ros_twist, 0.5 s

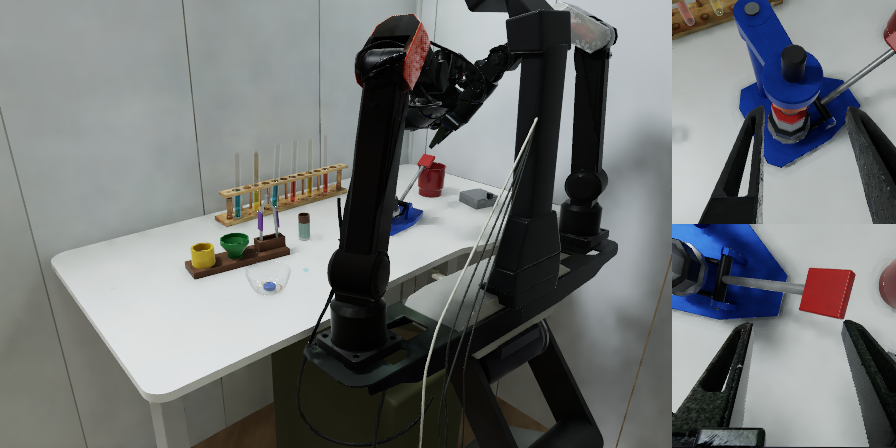R 349 -225 197, 52 22 -82, 40 -91 1, 49. L 301 -54 260, 82 -27 -50, -32 -95 0, 43. Camera -496 756 501, 73 -57 -39, -61 -79 0

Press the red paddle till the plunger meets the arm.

finished: true
